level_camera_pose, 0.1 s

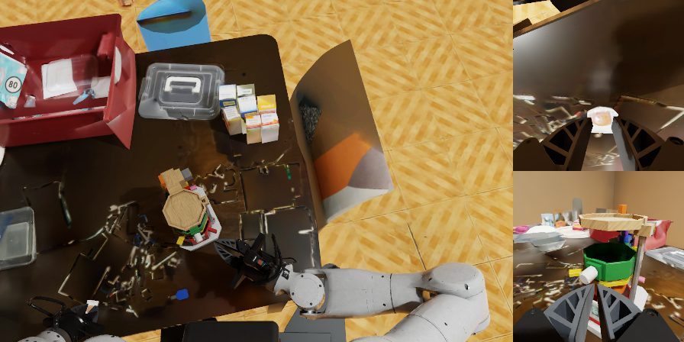R -106 1044 224, -85 18 50, 50 -2 86, 4. L -462 1153 79, 6 86 50, -99 1 11, 27. Camera 1194, -1 92 38, 100 1 0
R473761306415518550550498586004 L385788270506586550401501511027

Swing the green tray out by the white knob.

R473761306415517550550498586003 L385784270506586550401500511000
